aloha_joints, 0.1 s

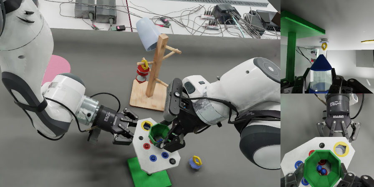R joints 76 0 -7 -143 10 167 -10, 209 6 203, 13 40 -90, 94 -33 -1, 68. L joints -23 27 -13 -136 -100 113 -17, 265 39 114, -32 -91 -24, 95 -33 -3, 40. Camera -116 197 787, 63 -19 -75, -13 -98 14
[-0.403, 0.480, -0.220, -2.372, -1.738, 1.980, -0.301, 0.47, 1.330, 0.002, -0.130, -2.499, 0.167, 2.922, -0.175, 0.80]

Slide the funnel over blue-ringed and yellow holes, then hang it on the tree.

[-0.403, 0.479, -0.220, -2.373, -1.738, 1.980, -0.301, 0.01, 1.322, -0.001, -0.128, -2.498, 0.169, 2.918, -0.181, 0.33]
